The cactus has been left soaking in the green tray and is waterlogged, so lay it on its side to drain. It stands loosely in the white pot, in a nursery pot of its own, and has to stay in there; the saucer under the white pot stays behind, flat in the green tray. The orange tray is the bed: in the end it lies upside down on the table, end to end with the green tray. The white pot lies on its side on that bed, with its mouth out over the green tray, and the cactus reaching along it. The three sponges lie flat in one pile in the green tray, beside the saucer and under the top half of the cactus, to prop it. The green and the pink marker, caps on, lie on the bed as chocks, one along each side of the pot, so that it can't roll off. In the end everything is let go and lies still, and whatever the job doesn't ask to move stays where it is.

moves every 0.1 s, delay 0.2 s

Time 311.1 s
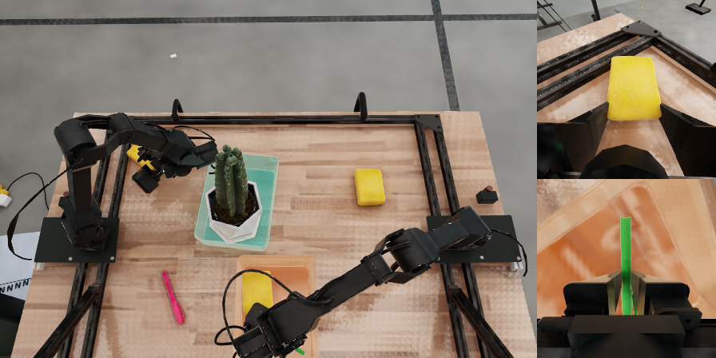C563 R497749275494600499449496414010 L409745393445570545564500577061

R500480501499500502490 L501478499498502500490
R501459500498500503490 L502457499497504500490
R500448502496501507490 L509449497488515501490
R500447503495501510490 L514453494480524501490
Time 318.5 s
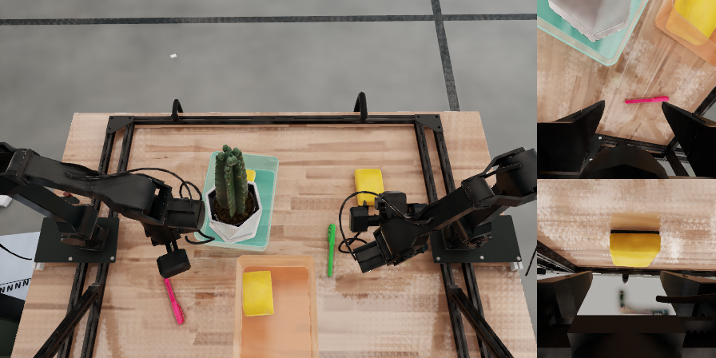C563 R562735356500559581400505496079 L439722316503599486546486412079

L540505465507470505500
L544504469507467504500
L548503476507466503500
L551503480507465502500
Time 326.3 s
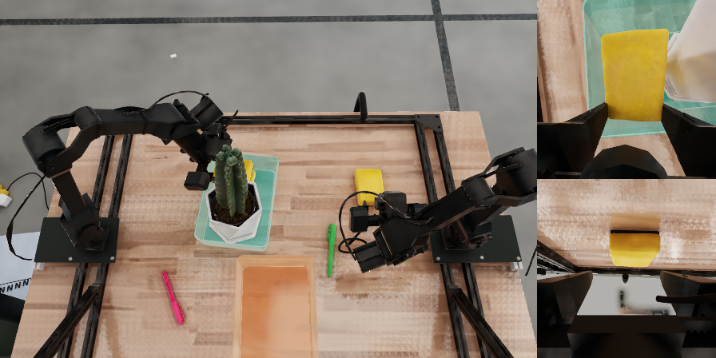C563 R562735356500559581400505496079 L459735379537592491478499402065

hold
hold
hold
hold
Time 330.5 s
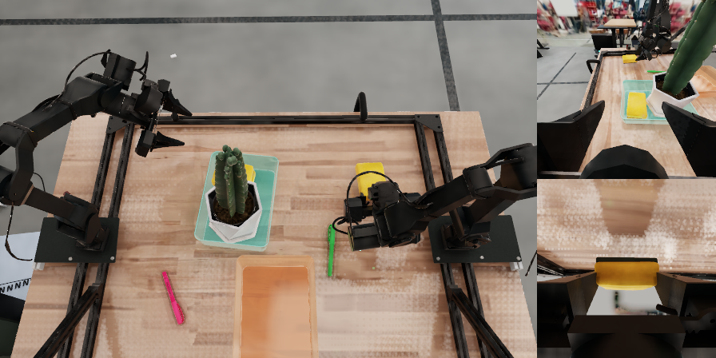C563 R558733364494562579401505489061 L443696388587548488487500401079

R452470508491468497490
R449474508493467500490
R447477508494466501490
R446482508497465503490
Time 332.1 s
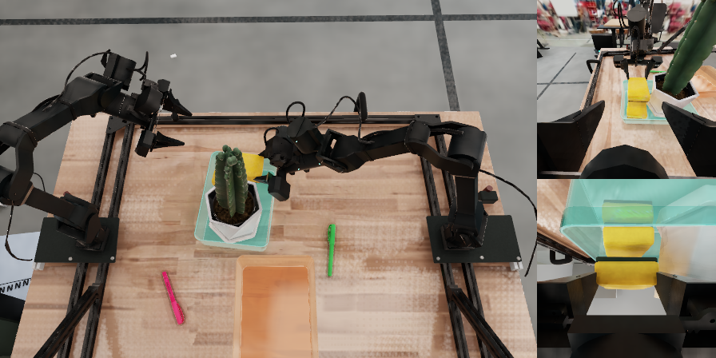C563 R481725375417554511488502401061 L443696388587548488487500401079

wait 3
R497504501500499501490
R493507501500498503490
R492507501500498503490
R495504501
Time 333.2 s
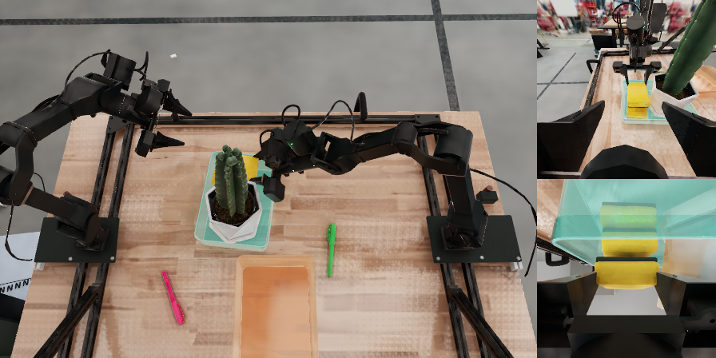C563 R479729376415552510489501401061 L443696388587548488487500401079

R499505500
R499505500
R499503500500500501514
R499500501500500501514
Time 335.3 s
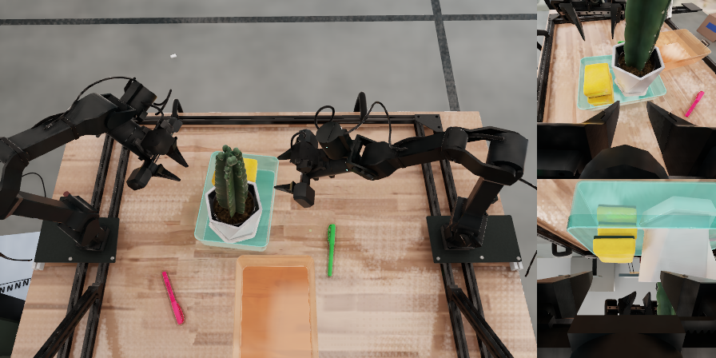C563 R498720363415551512488503401079 L439710359558575469460493408037

R527510448501501502500 L492525450509519516500
R527510448 L492524450510520515500
R526509448501499503500 L493524451512520514500
R526509447500498504500 L493524451513521513500
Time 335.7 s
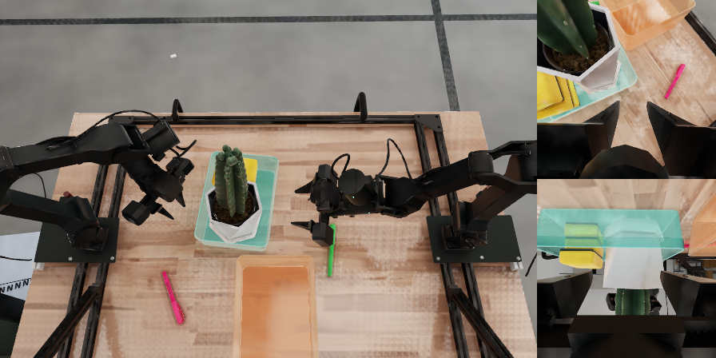C563 R508723342414548514486505401079 L436720338530589466439491421037

R525509446500497504500 L493525451515521511500
R524509446500497504500 L493524451516521509500
R521508446500496504500 L494524452517519507500
R519509445500496505500 L494523452517518505500
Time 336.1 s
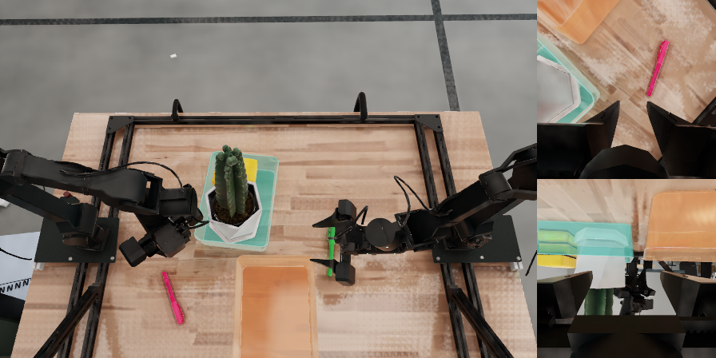C563 R518726320410543511490506401079 L433730317507598480419494442037

R516509443499495506500 L495518461514514503500
R513509443499496506500 L497513471510510502500
R508506455498497505500 L499507487505505501500
R505505466499498504500 L501502495
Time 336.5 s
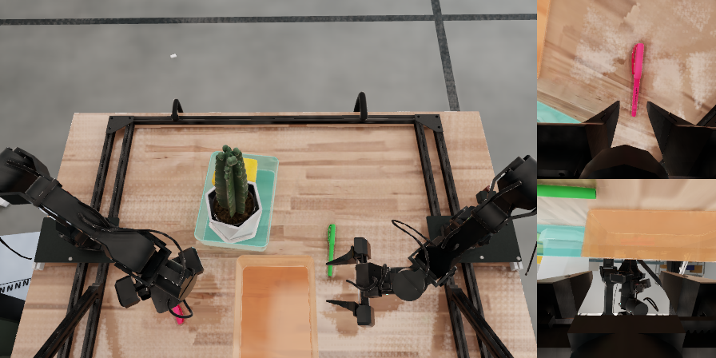C563 R524729297406535505497505400079 L431737301499600499409499459037

R502502483
R501500494
hold
hold
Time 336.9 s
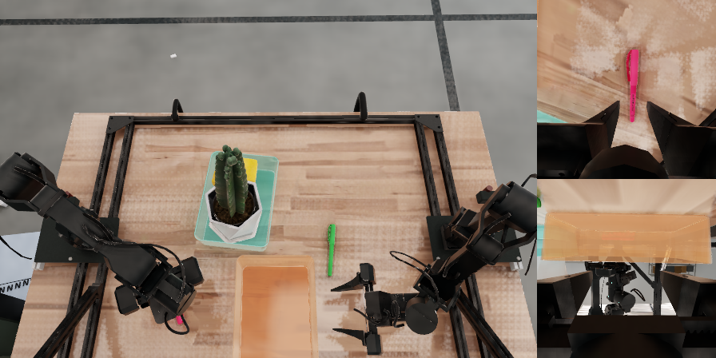C563 R525730288405531503498504400079 L431738300499600501408499460037

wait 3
L500514499500499500491
L499529498500498500491
L499528499500499500494
L499519500
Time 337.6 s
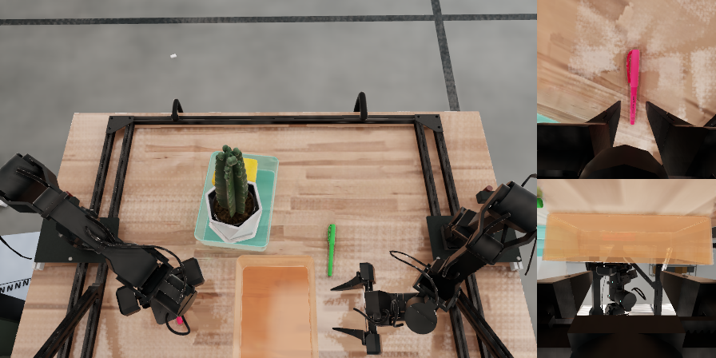C563 R525730288405532503498504400079 L431743300499600500409499459029

L500508500500500500472
L499503501501500501472
L500500500500500500485
L501500500500500499492
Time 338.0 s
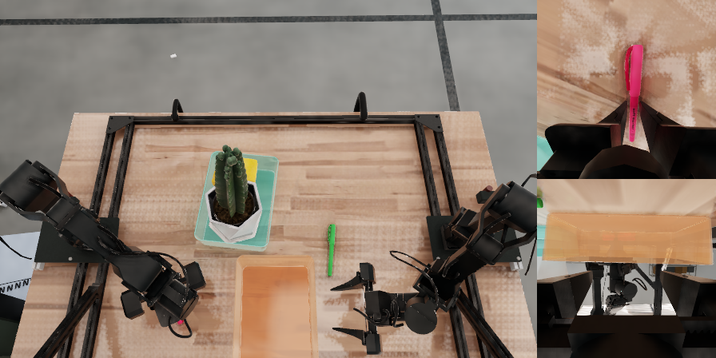C563 R526730288405532503498504400079 L431748299499600501409499459010

L500500500500500500492
L500500500500500500492
L497494500
L495488500500501500492
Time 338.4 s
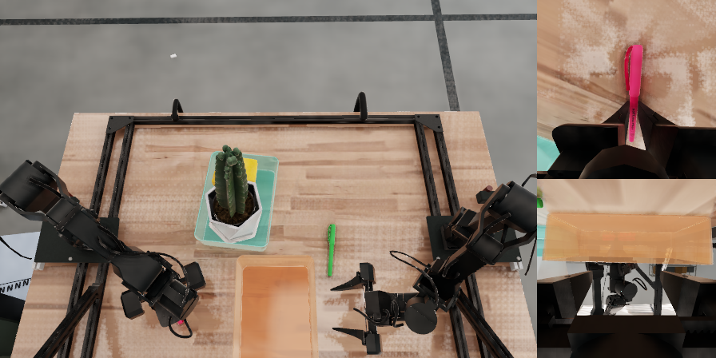C563 R526730288405532503498504400079 L431748299499600501409499459010

L489490499500504500492
L484494500500505500492
L484497500500504500492
L487501500500503500492
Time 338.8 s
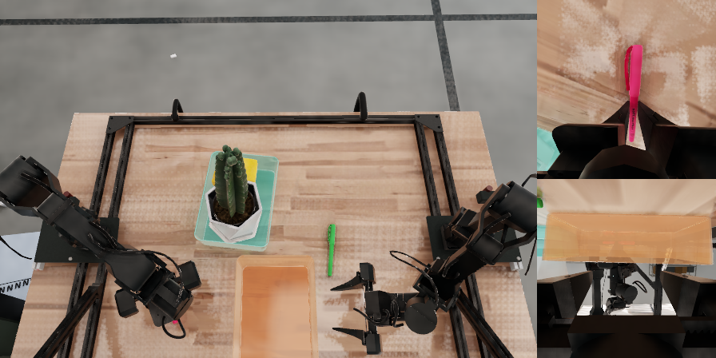C563 R526730288405532503498504400079 L427745299499600501407499463010

L491504499500502500492
L493505500500502500492
L494503500
L495503500500501500492
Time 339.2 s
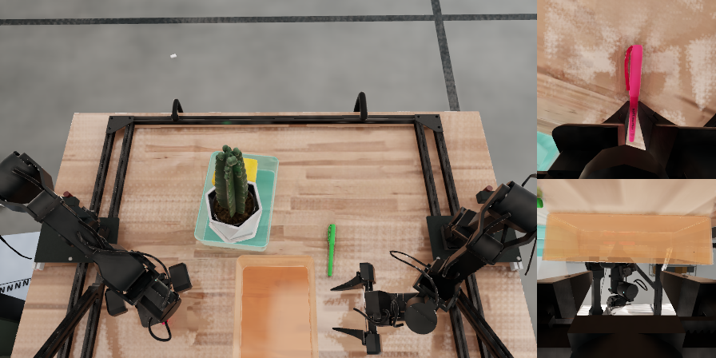C563 R526730288405532503498504400079 L422745299498600501406499466010

L497503499
L499504500
L499505500
L499505500
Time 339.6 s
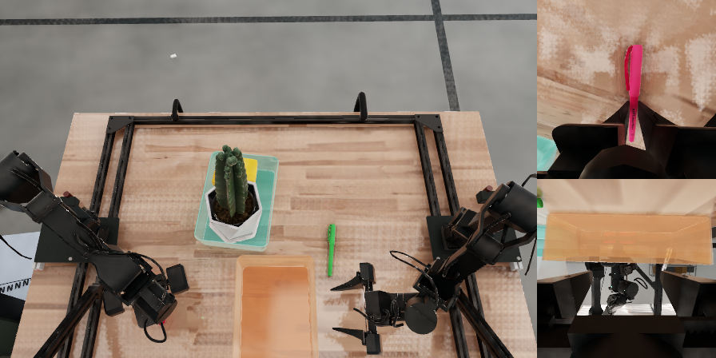C563 R526730288405532503498504400079 L421746299499600501406499467010

L499502500500501500519
L500501501500501500519
L500500501500500500515
hold
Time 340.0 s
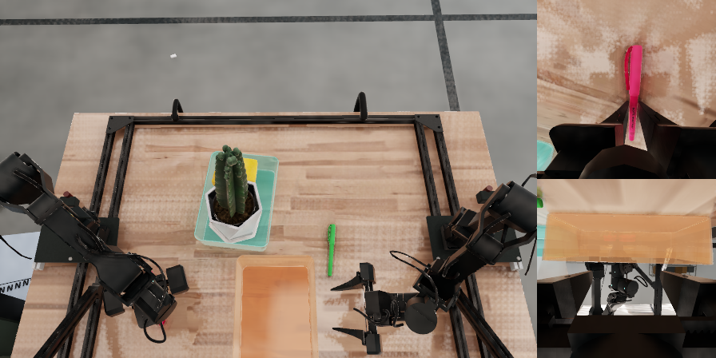C563 R526730288405532503498504400079 L421748299499600501405499468025

hold
hold
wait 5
L503484499499498498540
L506467498498495495540
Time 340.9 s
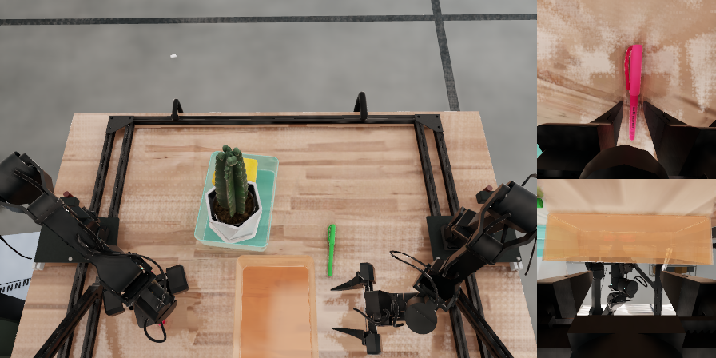C563 R526730289405532503498504400079 L421748299499600501405499468027

L518471495495485486540
L527484494493477479521
L532491492490474476509
L532491492488474476500
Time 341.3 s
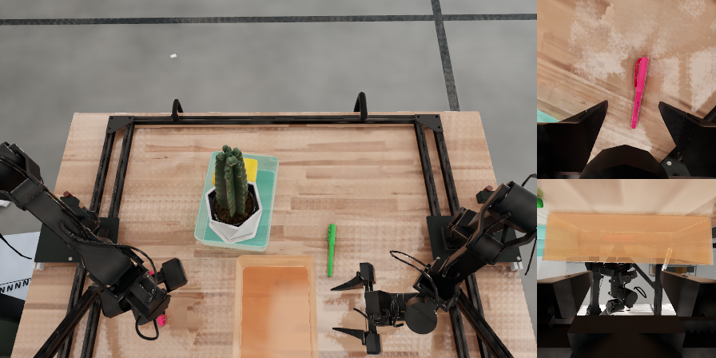C563 R526730289405532503498504400079 L427738298516599496414512450078

L532491492487475476500
L533490491486476475500
L532490492485478475500
L532490493484479475500
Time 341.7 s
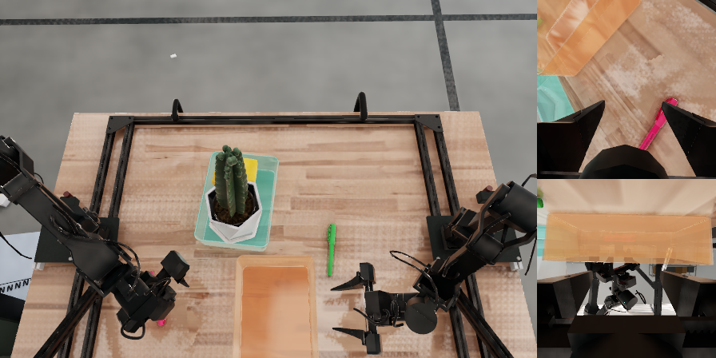C563 R526730289405532503498504400079 L439735295550586492443526422079

L531491493483480476500
L532490493482481475500
L532488493481482474500
L531489493481484474500
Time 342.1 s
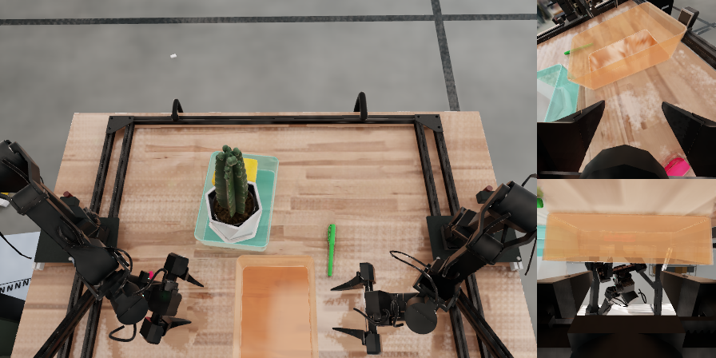C563 R526730289405532503498504400079 L452732292578562493476520405079

L525491494484488479500
L518493496488492484500
L509496498493496492500
L504498499498499497500
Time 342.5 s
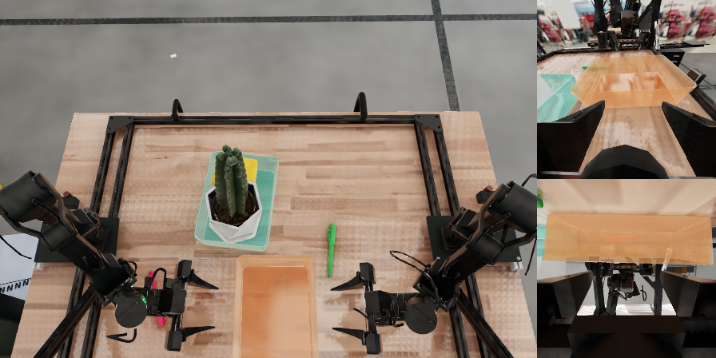C563 R526730288405532503498504400079 L462729290594535498497503400079

hold
hold
hold
hold
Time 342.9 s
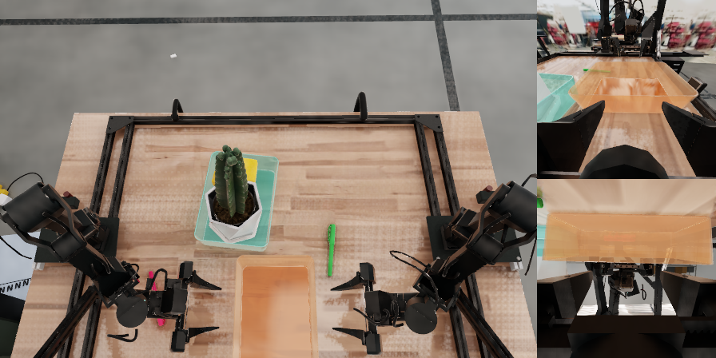C563 R526730289405532503498504400079 L463728290595532498498501400079

R493511500 L506509499
R486521500499499500500 L512520499
R483524499 L515525500
R484525498 L515525499
R488516499 L512515500
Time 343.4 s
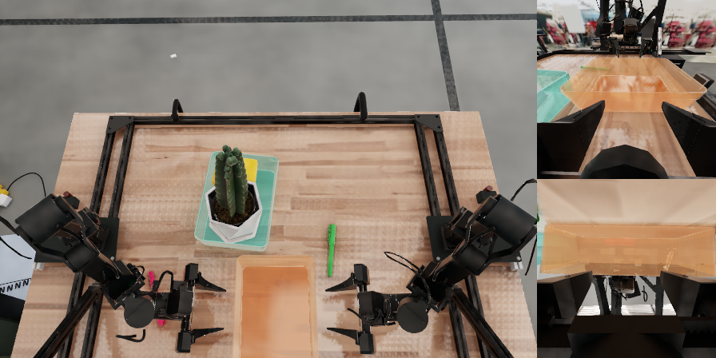C563 R521737289405532502499503400079 L467735289595533498498501400079

R492507500 L508506500
R495501500 L505501500
R496500500 L504501499
R496500500 L503499500
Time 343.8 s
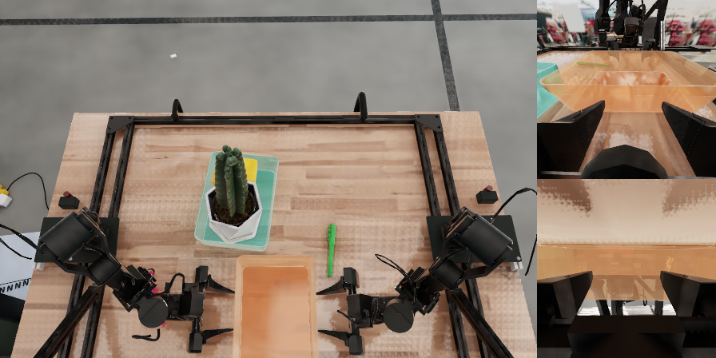C563 R518741288405532502499503400079 L470739289595532498498500400079

R496499500 L503499501
R497498500499500501500 L503498500499499500500
R496497500 L504497500
R496489500499501502500 L505489499498499498500
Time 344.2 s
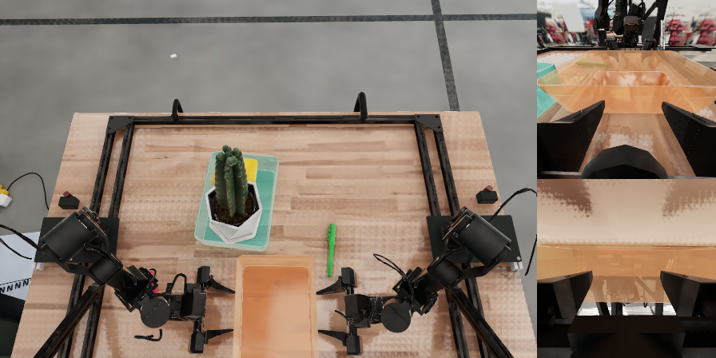C563 R517741289405532502499503400079 L471739289594533499498501400079

R494480499498501503500 L505480499498499496500
R495474498499501505500 L504474499499499495500
R495473498501502506500 L504472499501500494500
R496469497504502507500 L504470499504500493500
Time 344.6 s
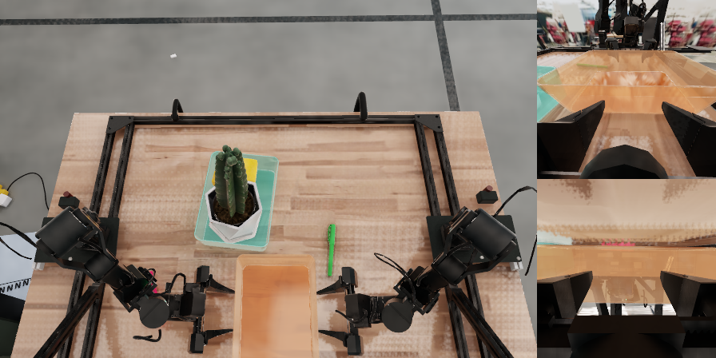C563 R517737288405531502499503400079 L471735289595531499499501400079

R495467498507502508500 L504468499507500492500
R495465498512502508500 L504466499512501491500
R495465498516502508500 L504465500516501491500
R495466497521501508500 L504466500521502490500
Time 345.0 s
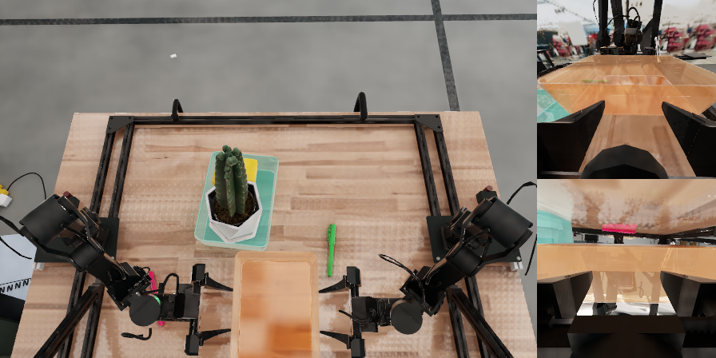C563 R517726287403522506497515401079 L471724288597523500497512401079

R494465497524501508500 L504467500524503490500
R494469499528501507500 L504470501528503491500
R494472499530500506500 L504472502530503491500
R493477498531500504500 L503477502530504492500
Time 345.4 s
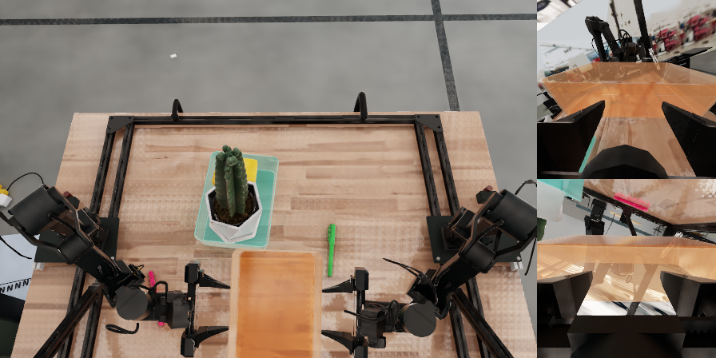C563 R517714285401510511495548412079 L471712287599511500495545411079

R492480498530500503500 L503481502530504493500
R490487499530500501500 L501488503530503494500
R487492500531500500500 L499492503530503495500
R485495501530502499500 L496495503530502496500
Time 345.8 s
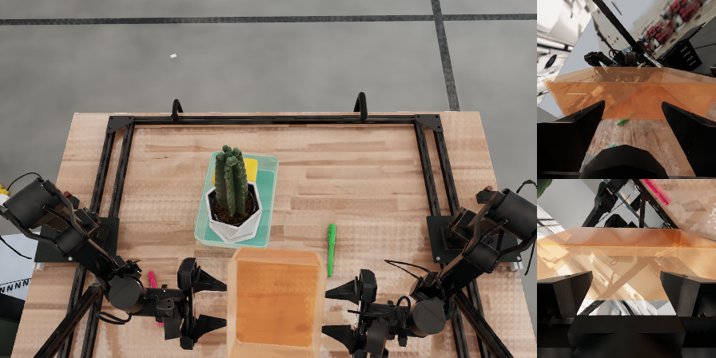C563 R516708284401502511495580440079 L471706287600502494495579439079

R484497501530503498500 L495496503530501496500
R482498502530503497500 L493497503530500496500
R482498504531503497500 L493497504530500496500
R480498506530503497500 L491497504530500496500
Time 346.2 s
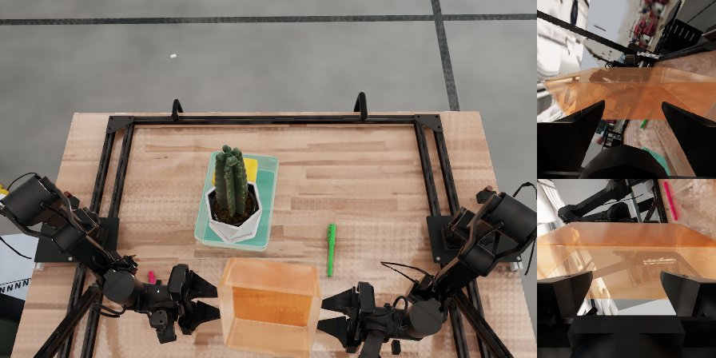C563 R513706283401500511498598479079 L468705287600501491497597478079

R479499506530503496500 L490498504530499496500
R478499507531503496500 L489498504530499496500
R478498507531503497500 L488497506530499496500
R477498509531503496500 L488498506530499497500
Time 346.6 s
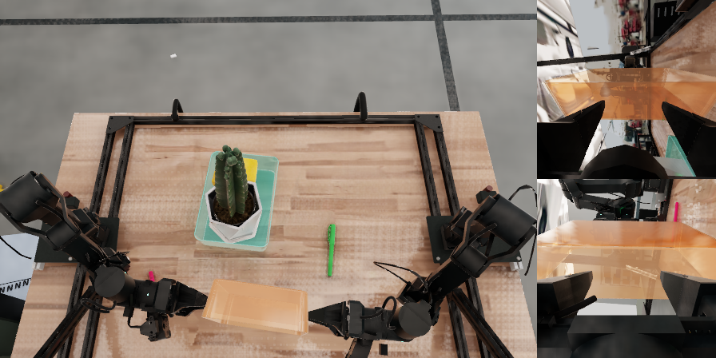C563 R507706283401500511503598521079 L462705288599500488503598520079

R478497509530502496500 L487498505530499497500
R477497510530500495500 L487498505530501498500
R476497512530499494500 L487498506530502499500
R477502511530497492500 L487502506530503500500
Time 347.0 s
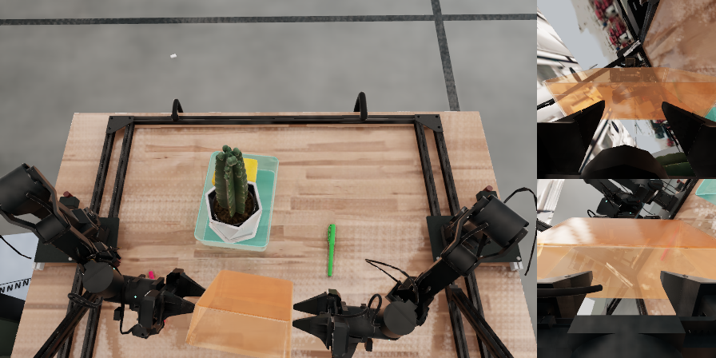C563 R501707285400502509507579561079 L456705290599501486507580559079

R477504511530497491500 L487506506531504502500
R477509511529498489500 L487512506531504504500
R477512510529498488500 L488516505531503505500
R479516509526498488500 L488519506528502506500
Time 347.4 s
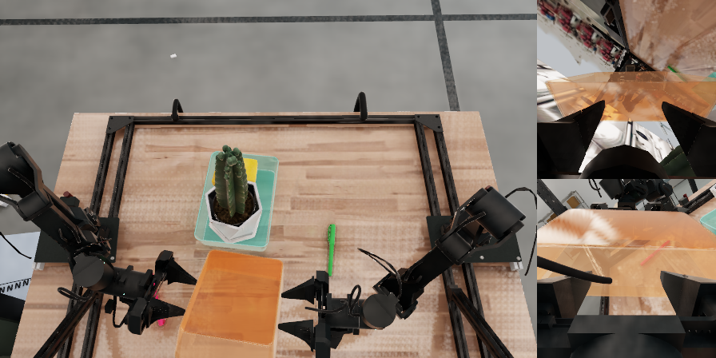C563 R495710287401514505511545589079 L450709292597512481511547588079

R480519510523498487500 L489520506525502507500
R480521509518499488500 L489524505520501508500
R482522508514500488500 L491525505517501508500
R484522508510500489500 L492525504513500509500
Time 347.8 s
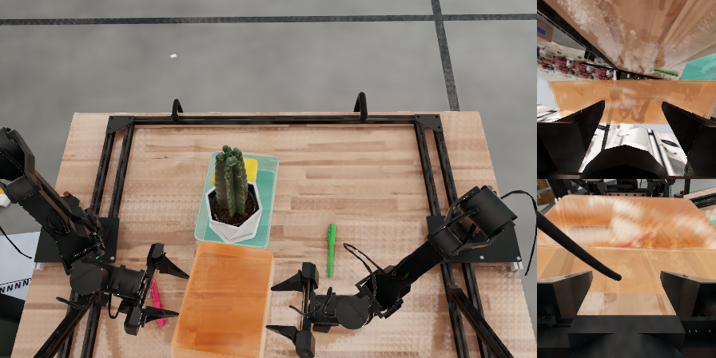C563 R489720290406532508512511599079 L444719295594529484513513598079

R485522508507500490500 L493526504509500509500
R487520507503500492500 L495524503504500508500
R488519506500501493500 L496521502501500508500
R491517505498501494500 L498518501500500507500
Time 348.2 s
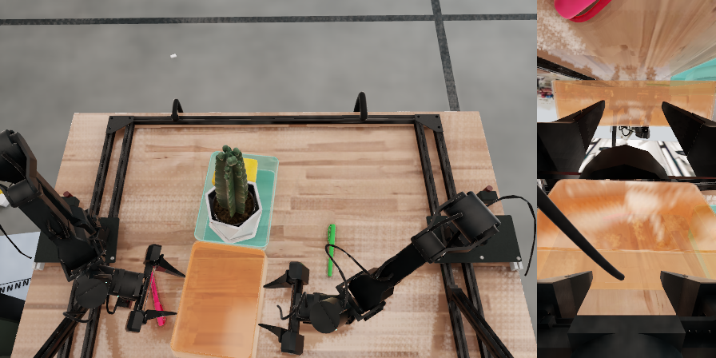C563 R485732293412546512512497599079 L440730297590543489513500599079

R493514504498500495500 L499516502500500506500
R496509504499500497500 L500512503500500504500
R498507505500500498500 L500508503500500502500
R501505501500500498500 L498506502500500501500
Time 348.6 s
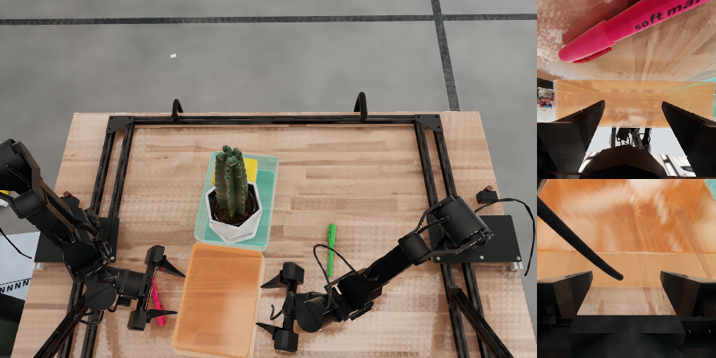C563 R484739294416554511512498599079 L439738299585552489512500599079

R505506499 L496505502501500501500
R510502498 L490502502
R515501498 L486499502
R510499499 L490499502
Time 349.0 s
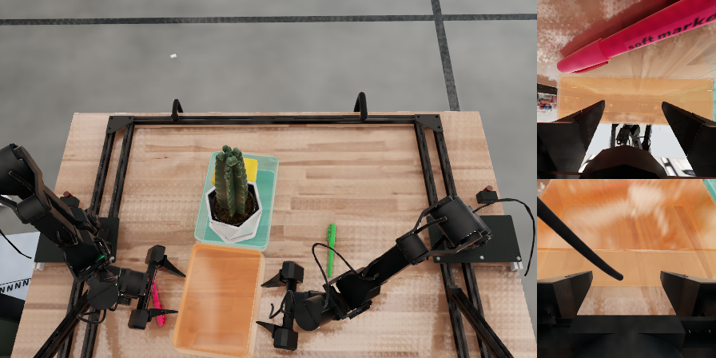C563 R486741294417555511512498599079 L437739299584552489513500599079

R503498499 L497499501
hold
hold
hold
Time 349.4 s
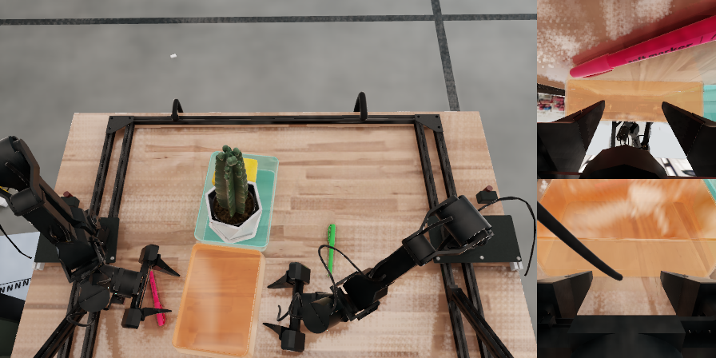C563 R488740294417554511512498599079 L434739299584552489513500599079

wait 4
R503481501498501500500 L497481502497499501492
R506461503495503501500 L494461504495497501492
R505467510483512504491 L493469515481488505494
R503482517472520507491 L495482522466480507500
R503493521463526510494 L497493527458474508500
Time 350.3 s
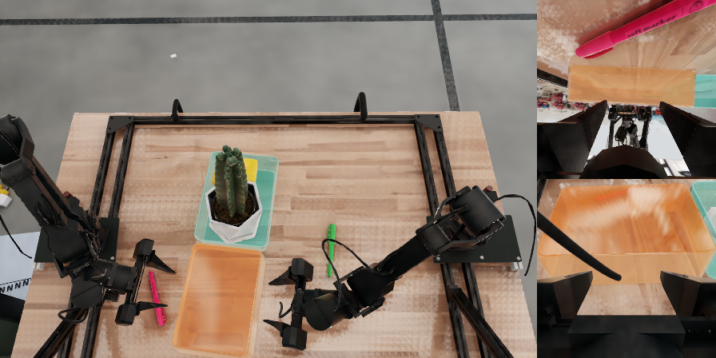C563 R489729295416553512518507598076 L433728302584553490506510599072

R503496523461527511500 L499496528457473508500
R504498524460527512500 L503496529457471507500
R504497525460526513500 L505495528457471506500
R505496525460526514500 L507495528457471505500
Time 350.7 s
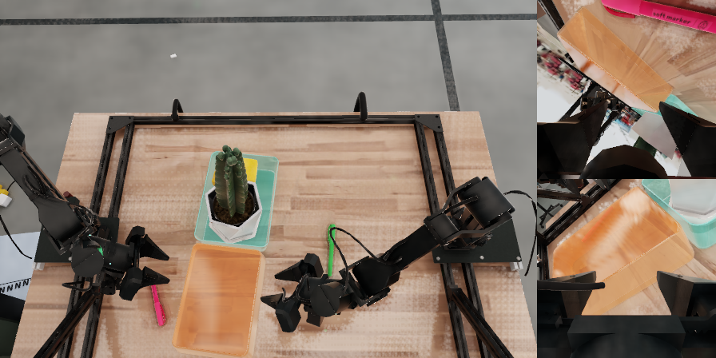C563 R490727304414548519546558567070 L433725313582556489467562571072

R505496524460525515500 L508496528457471505500
R504497524460525516500 L509495528456471504500
R504497524460524517500 L510495528456471504500
R503497524460523518500 L512494528456471502500
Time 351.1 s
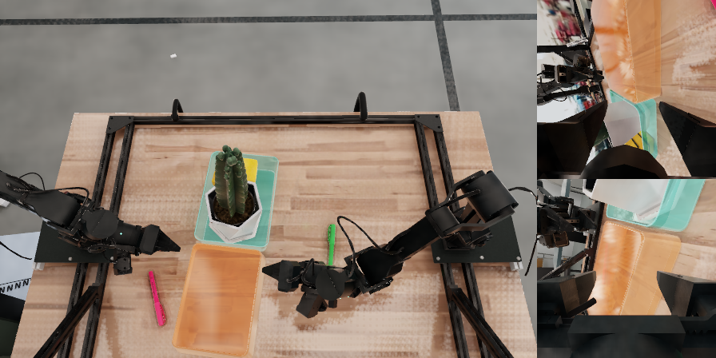C563 R492725313413541527544589507070 L436723325582556491444583505072

R503497524460523518500 L513494528456472501500
R501497523460522520500 L512495529456473501500
R500496523461522521500 L512495528455474501500
R498497522461521522500 L511494528454475499500
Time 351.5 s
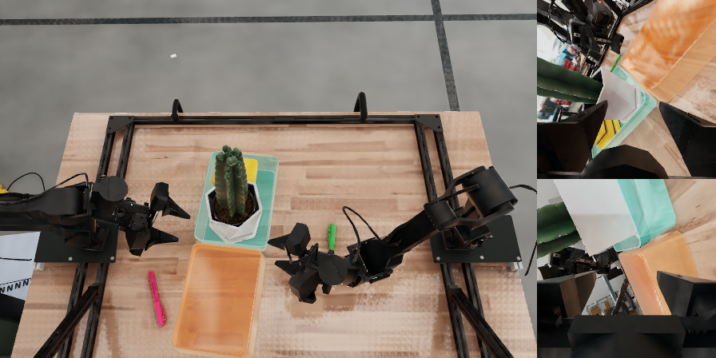C563 R493724322414535536512584447070 L441720337586551492456564437072

R496498522461520523500 L511494529454475498500
R493498521461519524500 L508495523463481499500
R491497521461518525500 L506496517473486499500
R492497516469514521500 L503498508486493499500
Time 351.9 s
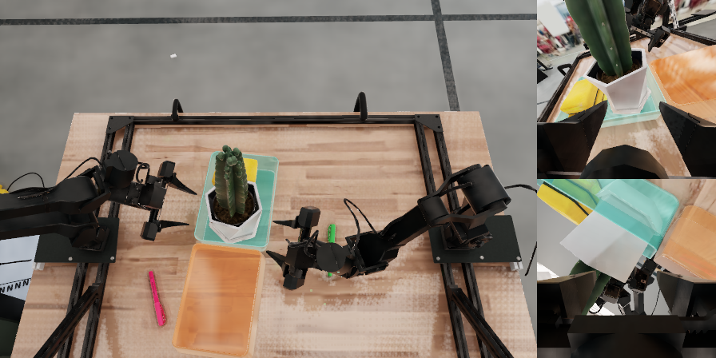C563 R491722331416529545468541415070 L445719348588546492485511402072

R494499512478511516500 L501499503495498500500
R496499506489505508500
R499501502496502502500
hold
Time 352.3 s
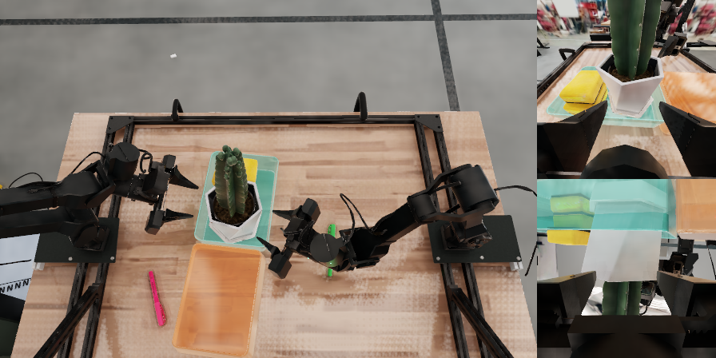C563 R488721336418525551448502415070 L446719350589545491490500400072

hold
hold
hold
hold
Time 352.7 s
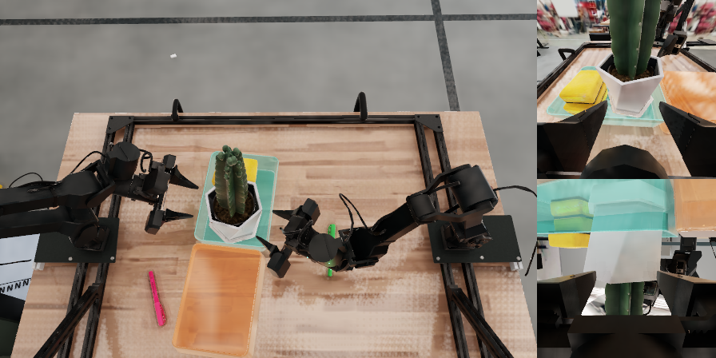C563 R488721336418525551448503415070 L446719350589545491490500400072

R488503508500500501500 L514505499
R478504513 L525508498
R481503512 L521505499
R490502505 L511502500
R495501503 L506501499
R496501502 L505500499
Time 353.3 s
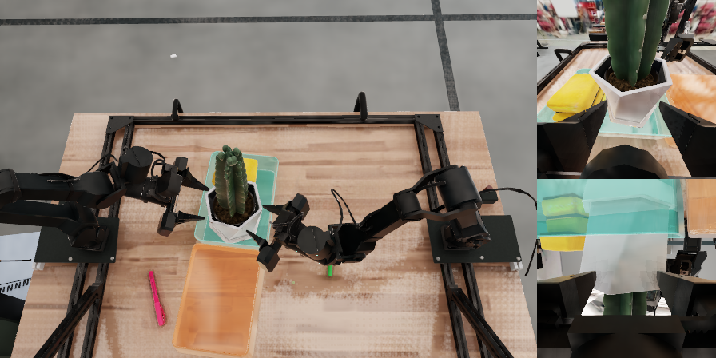C563 R482722340418525551448502415070 L453721349589546491490500401072

R496500502 L504500500
R496500501 L503500500
R497500501 L503499500500499499500
R498499501500500501500 L503498500
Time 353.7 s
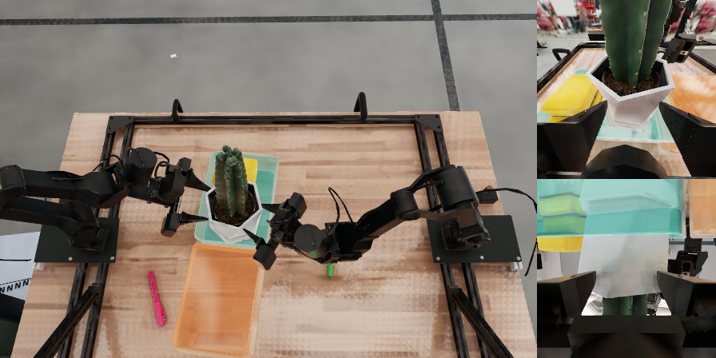C563 R480722341418525551448502415070 L455721349589546491490500401072

R498497501 L502498499500500499500
R497495502500500502500 L503496499501501498500
R496493502 L504493500
R496483502500500503500 L505483499501502498500
